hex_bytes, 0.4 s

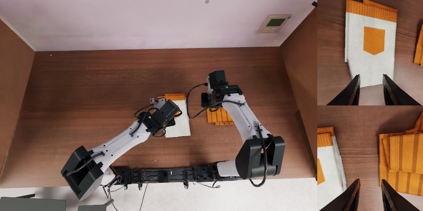R 251 783 315, 2 97 24, 100 -2 -3, 31. L 43 771 232, 26 88 38, 93 -33 13, 31. Camera 901, 1 93 36, 100 -1 0

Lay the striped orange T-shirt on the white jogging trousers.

8BC86483E80E75A889A88759C359F962D8E98C5A89
